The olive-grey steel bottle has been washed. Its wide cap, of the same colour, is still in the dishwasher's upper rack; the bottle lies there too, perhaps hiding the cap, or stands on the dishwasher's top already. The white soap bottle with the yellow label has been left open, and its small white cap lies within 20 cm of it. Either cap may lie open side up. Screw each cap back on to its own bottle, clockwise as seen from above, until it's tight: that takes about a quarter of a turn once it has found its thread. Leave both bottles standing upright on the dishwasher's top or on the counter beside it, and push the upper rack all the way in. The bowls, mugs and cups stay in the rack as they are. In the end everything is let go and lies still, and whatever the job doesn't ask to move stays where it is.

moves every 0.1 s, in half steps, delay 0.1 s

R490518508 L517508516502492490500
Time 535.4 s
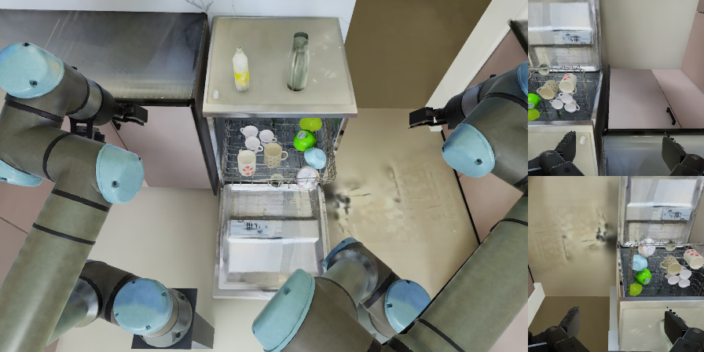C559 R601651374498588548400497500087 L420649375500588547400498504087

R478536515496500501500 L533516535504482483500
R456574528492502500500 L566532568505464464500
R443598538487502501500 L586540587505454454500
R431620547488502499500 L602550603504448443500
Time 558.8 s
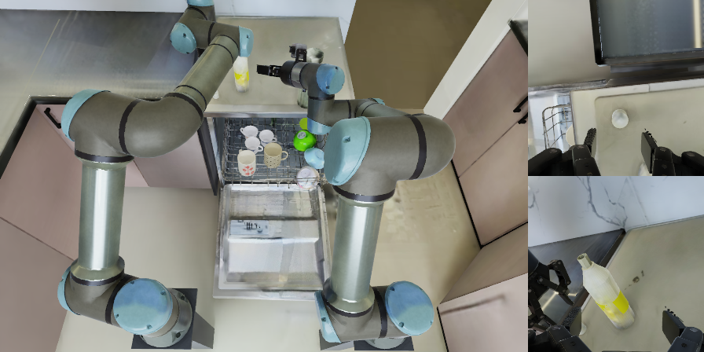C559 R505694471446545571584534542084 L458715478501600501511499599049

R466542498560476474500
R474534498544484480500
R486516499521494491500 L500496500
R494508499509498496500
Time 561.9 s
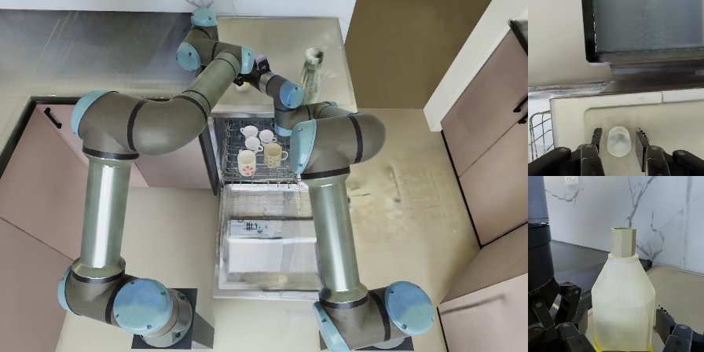C559 R480709495441526577579500561073 L457732479500600500510500599036

R500500502500500500460 L500500500500500500464
R500500502500500500460 L500500500500500500476
R500500502500500500460 L500500500500500500476
R500502500500500500460 L500500500500500500476
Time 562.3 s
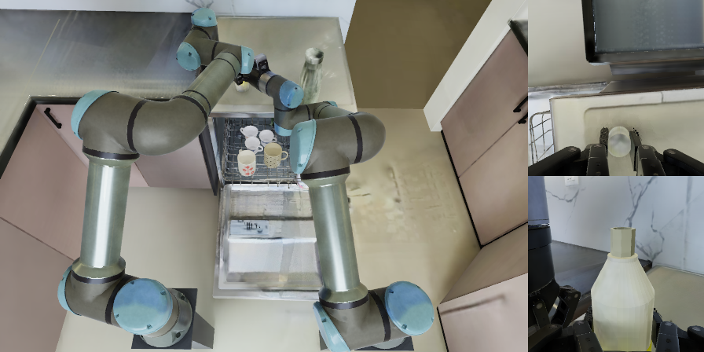C559 R479709495441526577579500561054 L457732479500600500510500599024

R500502500500500500460
hold
L499478496
L498454491
L501422486500514500490
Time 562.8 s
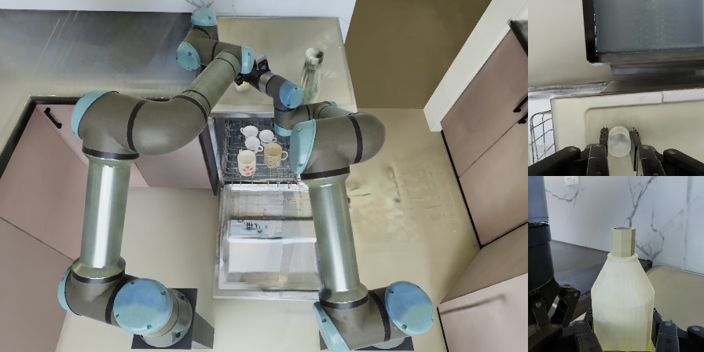C559 R479709495441526577579500561054 L457731478500600500510500599024

L506408485500528500490
L514410485500562500490
L518418486500582500490
L520422486500600500490
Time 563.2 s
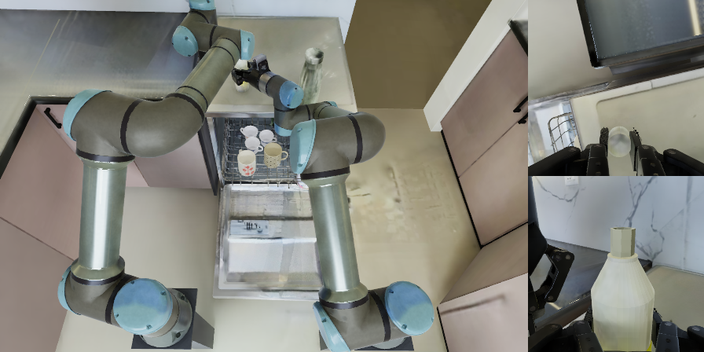C559 R479709495441526577579500561054 L458716476500600499533501594024

L520420484500598500490
L520422484500600498490
L522424485500598498490
L522432487500598498490
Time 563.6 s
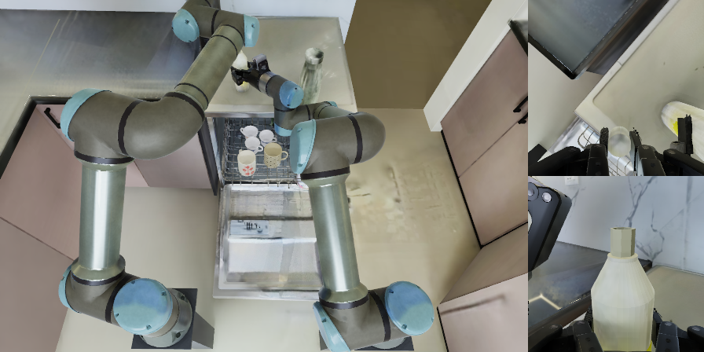C559 R479709495441526577579500561054 L461703473500600499582501557024

L522436485502598500490
R500482500 L528432480502600500490
R500462498 L533424475502600500490
R503456462500512500490 L542428471500596500490
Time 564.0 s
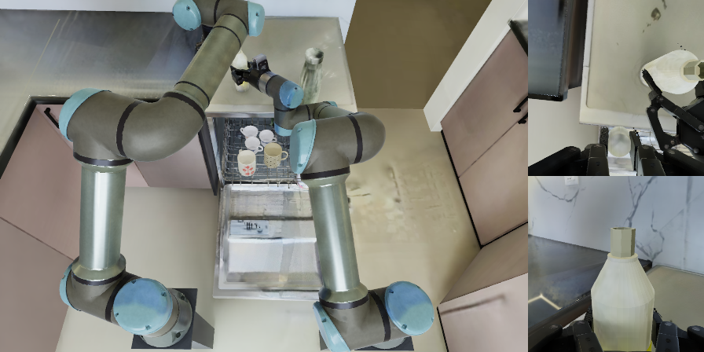C559 R479708495441526577579500561054 L466692470500600499600500499024

R508464426500524498490 L545440468500594500490
R506486415500530500490 L540458473500572500490
R506498434502526500490 L530470479500554500490
R503520464502514500490 L513484489500524500490
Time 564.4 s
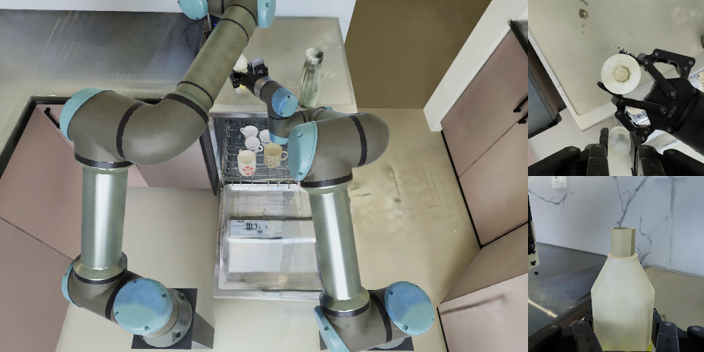C559 R480704484452526584587500550054 L473682465500600499586500448024

R503528478 L505490495500512500490
R501528496 L500496500
R503526497
R502514500
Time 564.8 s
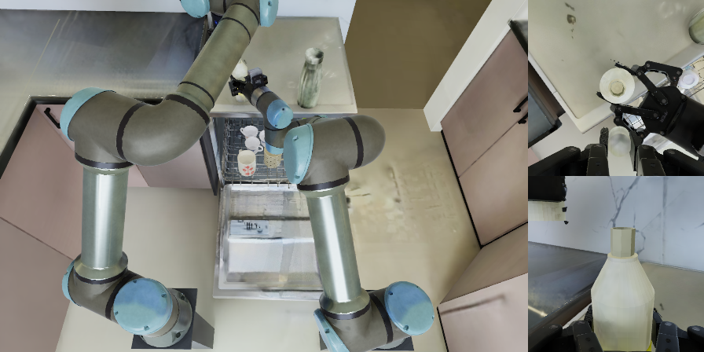C559 R481708481456525586589499546054 L474681465499600499581500442024

R502504500
hold
hold
hold
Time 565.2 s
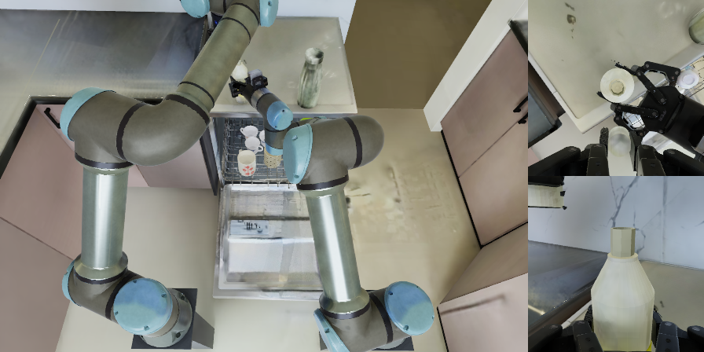C559 R481709481456525586589499546054 L474681465499600499581500442024

L512500517
L524498537
L534500554
L536504554
L529514540
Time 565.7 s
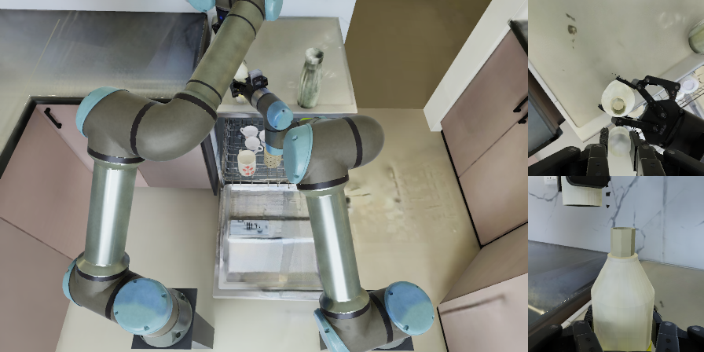C559 R481709481456526586589499546054 L478681471500600499581500442024

L520520528
L508516510
L505506505
hold
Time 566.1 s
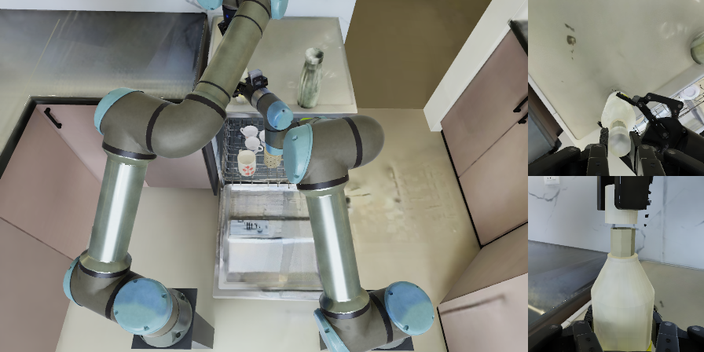C559 R481709481456526586589499546054 L481683476499600499581500442024

hold
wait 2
L500502500
L500508500
L500514500
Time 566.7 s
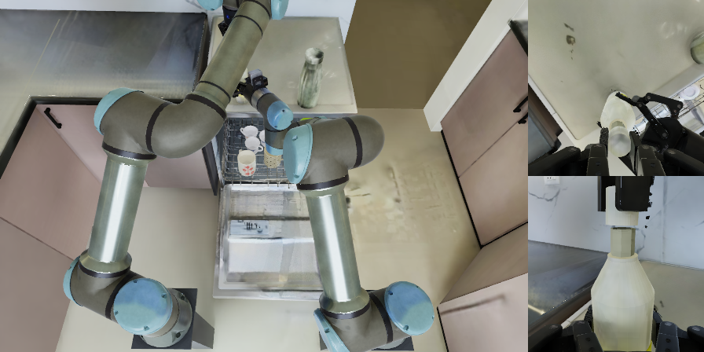C559 R481709481455526586589499546054 L481684476499600499581500442024

L500514500
L500512500
L500510500
L500512500
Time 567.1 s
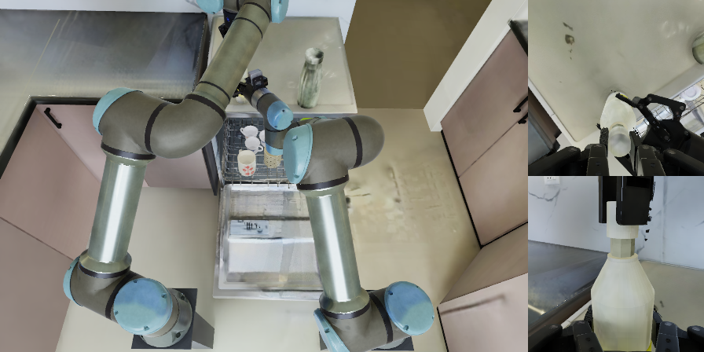C559 R481709481455526586589499546054 L481686476499600499581500442024

L500510500
L500510500
L500510500
L500508500
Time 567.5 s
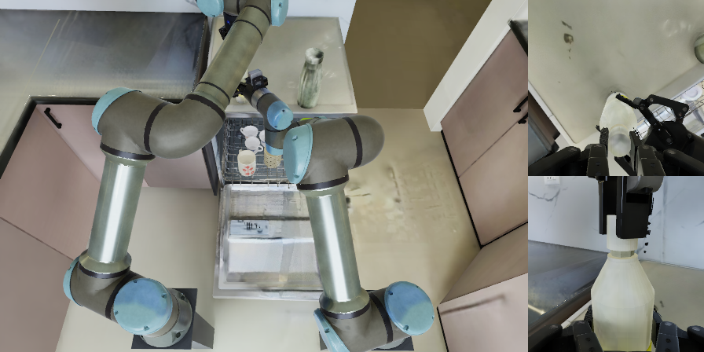C559 R481709481455526586589499546054 L481688476499600499581500442024

L500508500
L500508500
L500510498
L500512498
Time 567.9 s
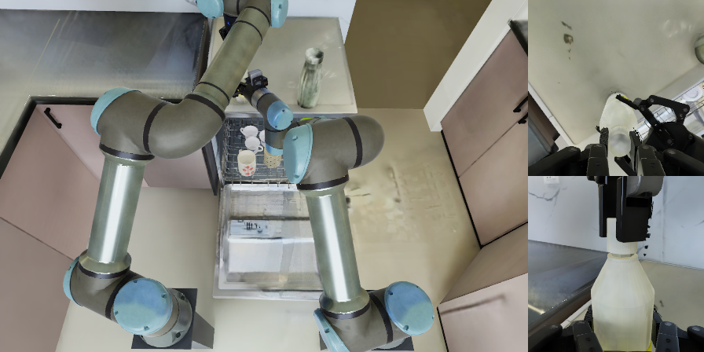C559 R481709481456526586589499546054 L481689476500600500581500442024

L499512498
L499510498
L498510500498516500490
L498510500498534500490
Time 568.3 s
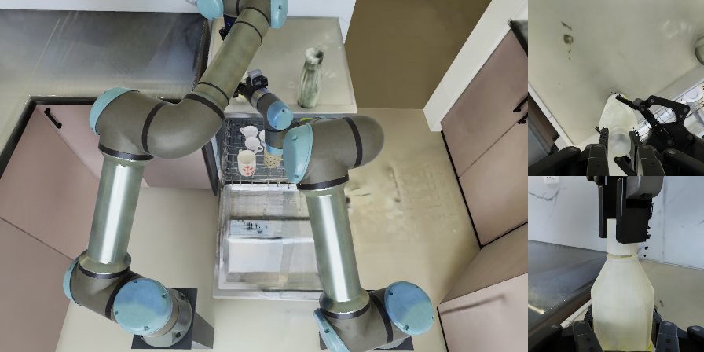C559 R481709481456526586589499546054 L482689476500600500581500441024

L498510500498548500490
L500500500500500500490
L500500500500500500490
L500498500500494500490
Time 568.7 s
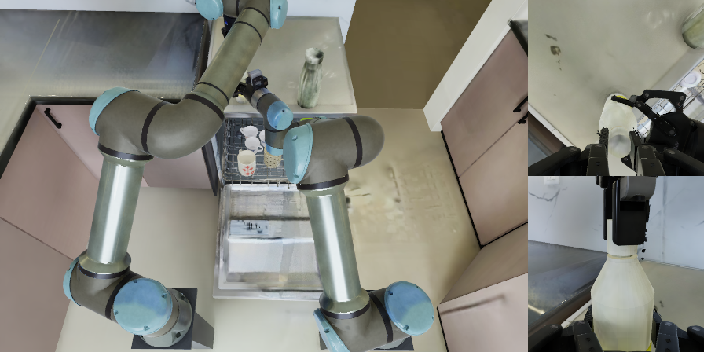C559 R481709481456525586589499546054 L482689476500600500572500430024

R500504500 L500500500500514500490
R500504500
hold
hold
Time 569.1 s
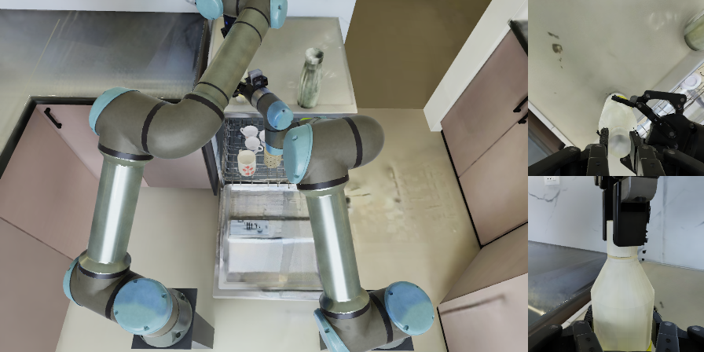C559 R481709481455525586589499546054 L482689476500600500571500429024

hold
L500500500500484500490
L500500500500466500490
L500502500500452500490
L500504500500452500490
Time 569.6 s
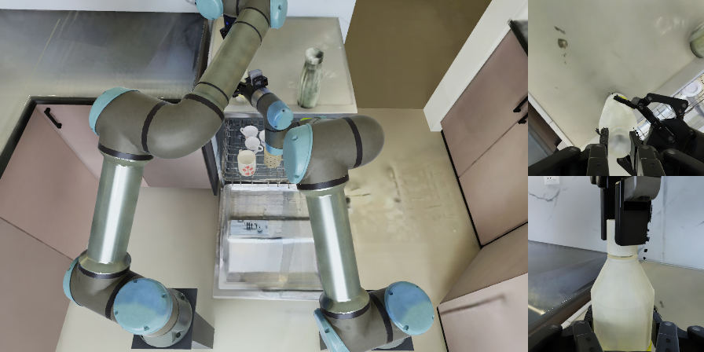C559 R481709481455525586589499546054 L482689476500600500579500439024

L500504500500470500490
L500504500500488500490
L500506500
L500506500
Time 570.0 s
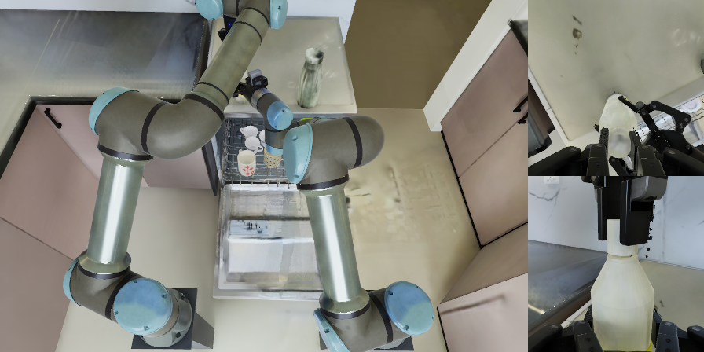C559 R481709481456526586589499546054 L482689476501600501588500453024

L500506500500516500490
L500506500500534500490
L500506500500546502490
L500506500498548501490
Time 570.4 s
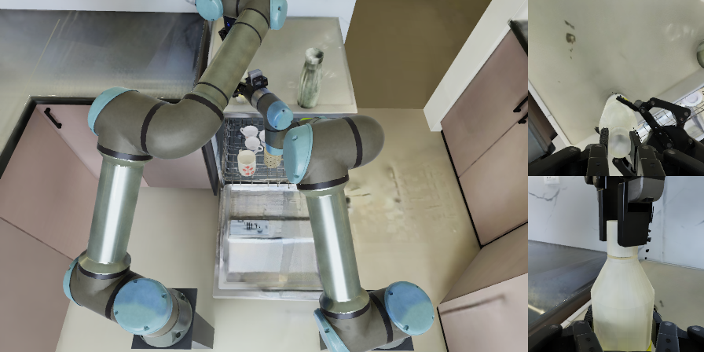C559 R481709481456526586589499546054 L482689476501600501581500442024

L500506500498546501490
L500506500498548500490
L500506502500546500490
L500506502500548500490
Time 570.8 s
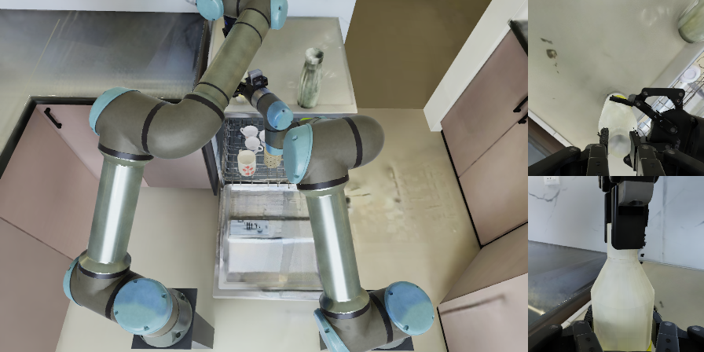C559 R481709481456525586589499546054 L482689476500600500561500421024

L500506502500548500490
L500506500500548500490
L500506500500548500490
L498506500500548500490
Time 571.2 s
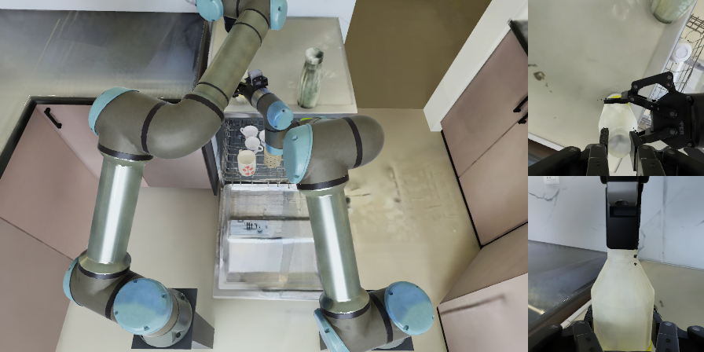C559 R481709481456526586589499546054 L482690476500600500535500406024

L498506500498548500490
L500506500498546500490
L500506500498546500490
L500508502500546500490
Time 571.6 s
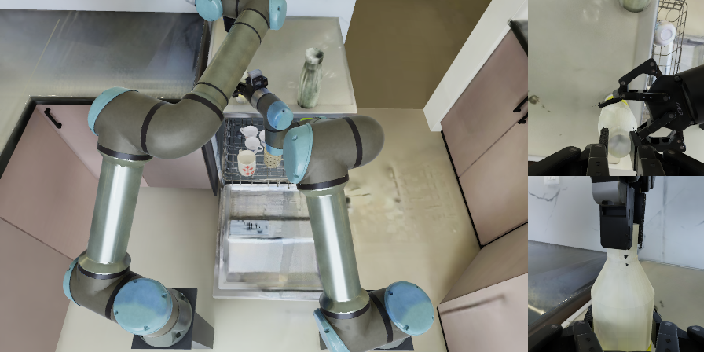C559 R481709481455526586589499546054 L482690476501600500506500400024

L500508502500548500490
L500508500500548500490
L500508500500548502490
L500508500498546501490
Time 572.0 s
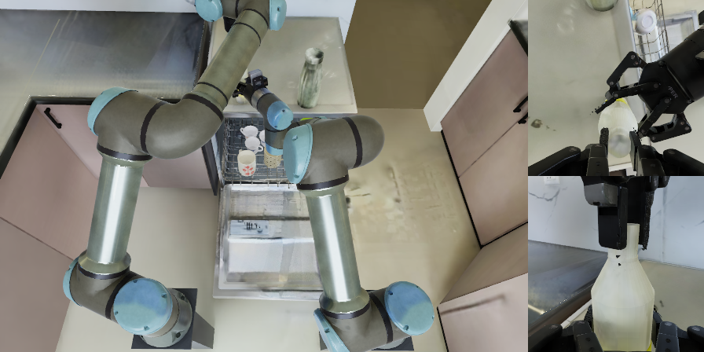C559 R481709481456526586589499546054 L482690476501600500476501403024

L500508500498548501490
L500508500498548500490
L500510500500548500490
L500500500500500500490
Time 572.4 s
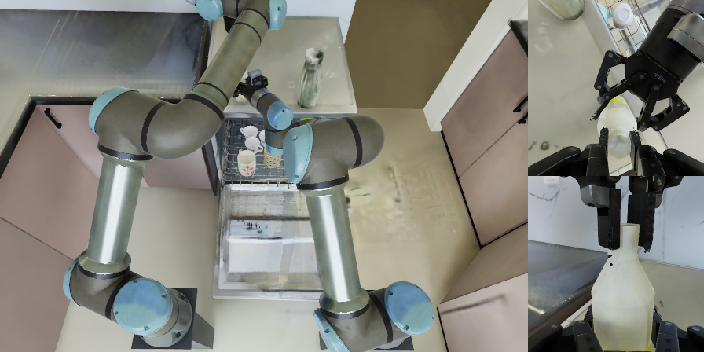C559 R481709481456526586589499546054 L482690476501600500448500414024

L500500500500500500490
L500498500500494500490
L502502500500514500490
hold
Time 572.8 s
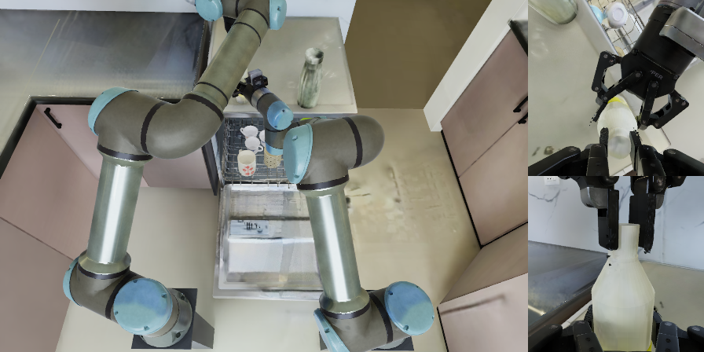C559 R481709481455525586589499546054 L482690476501600500445500416024

hold
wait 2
L500502500500516500490
L500502500500532500490
L500500500500540500490
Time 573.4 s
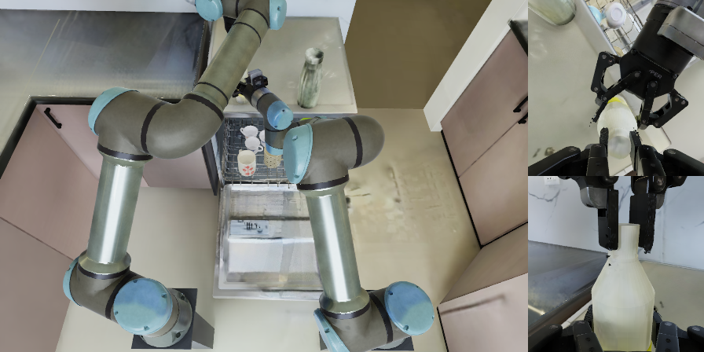C559 R481709481456525586589499546054 L482690476501600500441500419024

L500500500500536500490
L500500502500520500524
L500500502500510500524
R500502500500500500524 L500500502500500500524
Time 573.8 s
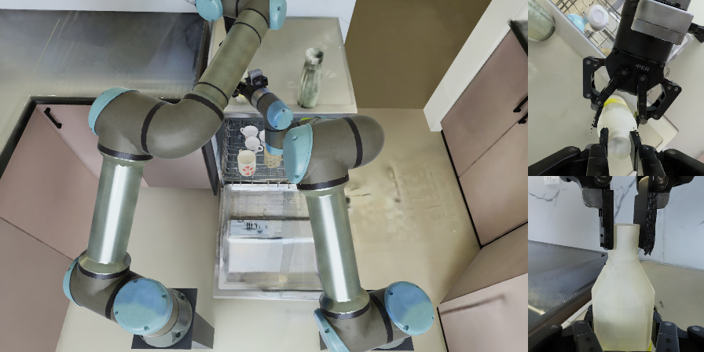C559 R481709481456526586589499546054 L482690476501600500427500432028

R500502500500500500524 L498500500500500500516
R500502498500500500524 L499482498
R500502498498500500518 L498464493
R510496478498500500505 L490444465500500500508
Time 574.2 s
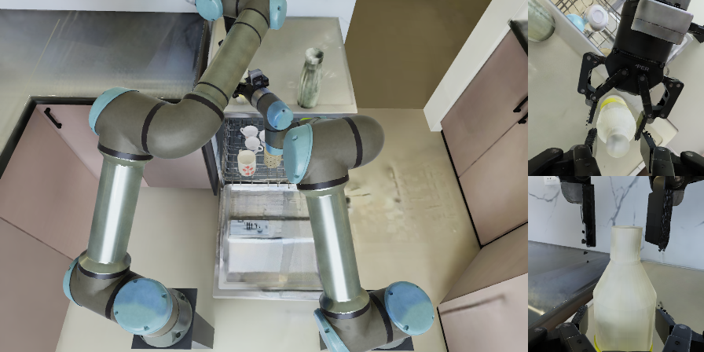C559 R481709481456525586589499546075 L482688476501600500427500432048

R520488460 L484444438500500500508
R539476427 L475454401500500500521
R548472413 L470468386502500499514
R553512402492504498490 L468482377500500500525
